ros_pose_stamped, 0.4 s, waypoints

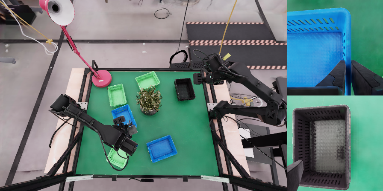R 160 -325 190, 31 23 -92, 10 -97 -21, 78. L -126 107 124, 34 -22 -92, -89 -39 -24, 5. Camera -251 7 922, 40 2 -92, 1 -100 -1
right_pose: {position: {x: 0.1598, y: -0.3255, z: 0.1905}, orientation: {x: -0.980, y: -0.034, z: -0.161, w: 0.113}}
right_gripper: {position: 0.0778}
left_pose: {position: {x: -0.1264, y: 0.1069, z: 0.1244}, orientation: {x: -0.809, y: 0.551, z: -0.206, w: 0.006}}
left_gripper: {position: 0.0048}

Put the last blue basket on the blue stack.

right_pose: {position: {x: 0.1599, y: -0.3253, z: 0.1906}, orientation: {x: -0.980, y: -0.034, z: -0.161, w: 0.113}}
right_gripper: {position: 0.0786}
left_pose: {position: {x: -0.1886, y: 0.1223, z: 0.1417}, orientation: {x: -0.665, y: 0.718, z: -0.201, w: -0.040}}
left_gripper: {position: 0.0000}
